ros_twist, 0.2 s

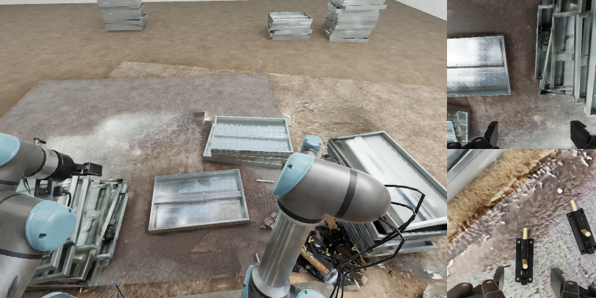R 553 -460 58, 0 0 -100, -76 65 0, 59. L 376 363 449, 49 -1 -87, -1 100 -1, 88. Camera -71 -48 1001, 69 -4 -72, -6 -100 0

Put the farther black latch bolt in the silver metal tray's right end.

right_twist: {linear: {x: -0.001, y: -0.006, z: -0.052}, angular: {x: -0.02, y: -0.01, z: 0.00}}
right_gripper: {position: 0.046}
left_twist: {linear: {x: 0.000, y: 0.000, z: 0.000}, angular: {x: 0.00, y: 0.00, z: 0.00}}
left_gripper: {position: 0.088}
